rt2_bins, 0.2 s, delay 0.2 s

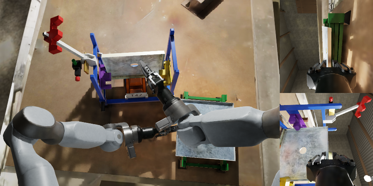R 561 84 276, 78 62 -2, 3 -1 100, 21. L 388 -97 62, 25 -96 -14, 1 14 -99, 21. Camera 156 56 1149, 32 3 -95, 8 -100 0

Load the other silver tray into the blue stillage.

0 128 128 128 128 128 128 203 129 128 127 128 128 128 255
